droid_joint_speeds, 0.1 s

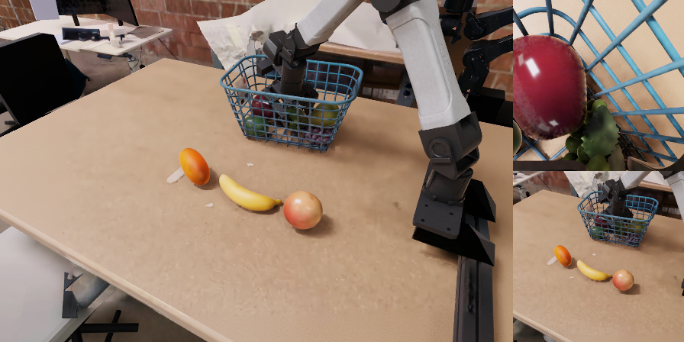R joints -23 127 80 -21 15 1, 389 -210 40, 24 -38 -89, -48 -85 24, 74. Camera 68 552 515, 40 -66 -63, -86 -50 -2

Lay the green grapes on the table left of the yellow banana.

[0.01, 0.03, 0.01, 0.02, 0.05, 0.00, 0.01]
